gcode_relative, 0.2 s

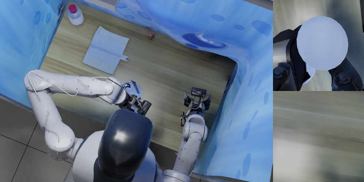R 456 -231 214, 81 15 -57, 18 -98 1, 121. L 272 26 254, -3 -48 -88, -99 16 -6, 15. Camera 48 -66 2041, 17 7 -98, 36 -93 0

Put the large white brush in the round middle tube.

T2 G91 G1 X10.6 Y6.2 Z4.4 A-3.0 B1.1 C2.0 S0.0
